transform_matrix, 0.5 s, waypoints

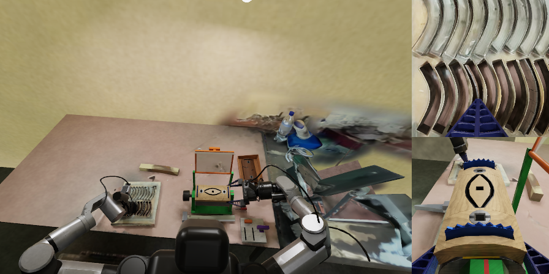R 400 -155 148, 2 96 -26, 100 0 9, 84. L 355 370 34, 41 1 -91, 2 -100 0, 1. Camera -91 -22 1077, 70 -1 -71, 2 -100 3
right matrix: -0.089 0.996 0.022 0.400 0.266 0.002 0.964 -0.155 0.960 0.092 -0.265 0.148; gripper: 0.084
left matrix: 0.910 0.022 0.413 0.355 0.021 -1.000 0.007 0.370 0.414 0.002 -0.910 0.034; gripper: 0.001

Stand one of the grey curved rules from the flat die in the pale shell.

right matrix: -0.090 0.996 0.022 0.400 0.264 0.002 0.964 -0.155 0.960 0.092 -0.263 0.147; gripper: 0.060
left matrix: 0.906 0.022 0.422 0.357 0.021 -1.000 0.009 0.371 0.422 0.001 -0.906 0.067; gripper: 0.000
